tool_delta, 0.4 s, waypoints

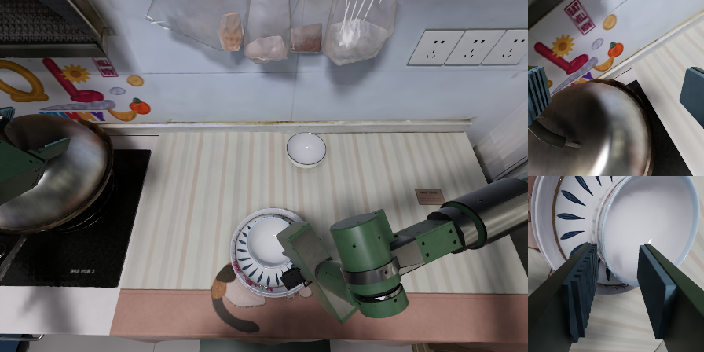R 52 579 129, -24 91 35, -54 -42 73, 27. L -375 346 279, 4 61 79, 84 41 -36, 86. Camera 718, -1 87 49, 100 1 0

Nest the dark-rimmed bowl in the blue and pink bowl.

R389603523505482545502 L500500500
